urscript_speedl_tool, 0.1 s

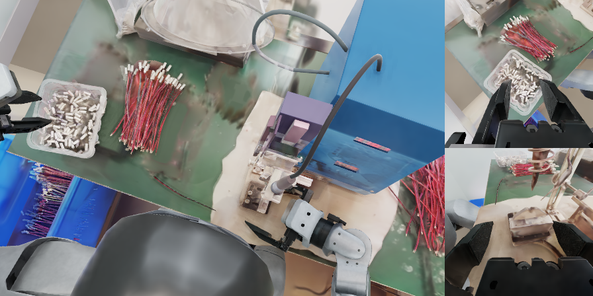R 72 693 43, -81 35 46, 49 0 87, 82. L -296 585 189, 56 78 27, 45 -2 -89, 40. Camera 712, 0 98 21, 100 0 0

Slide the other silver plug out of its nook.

speedl(in_tool([0.018, 0.003, 0.030, 0.00, 0.00, 0.00]), a=5) # right
rq_move(0) # right
speedl(in_tool([0.003, -0.001, 0.002, -0.03, 0.03, 0.05]), a=5) # left
rq_move(130) # left
